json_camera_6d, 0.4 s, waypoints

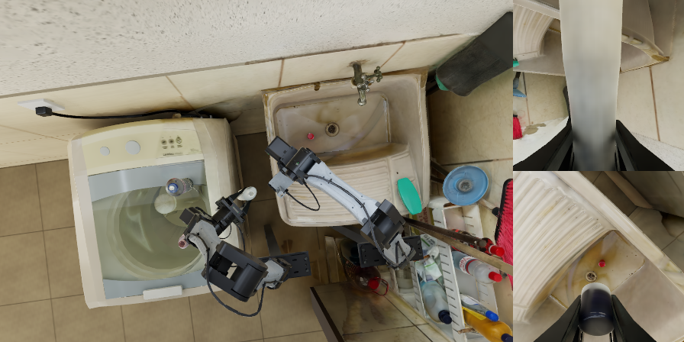R 123 -13 1152, 4 1 100, -76 -65 4, 23. L -31 77 1152, 65 -63 43, -67 -74 -7, 33. Camera 1379, 0 -4 -100
{"right": {"position": [0.123, -0.013, 1.152], "rotation": [-0.648, 0.761, 0.018, -0.761, -0.648, 0.036], "gripper": 0.023}, "left": {"position": [-0.031, 0.077, 1.152], "rotation": [-0.359, 0.244, 0.901, -0.674, -0.735, -0.070], "gripper": 0.033}}

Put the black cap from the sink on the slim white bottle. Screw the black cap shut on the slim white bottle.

{"right": {"position": [0.065, 0.041, 1.076], "rotation": [-0.268, 0.960, -0.082, -0.955, -0.276, -0.104], "gripper": 0.000}, "left": {"position": [0.006, 0.089, 1.168], "rotation": [-0.423, 0.188, 0.887, -0.507, -0.860, -0.060], "gripper": 0.000}}
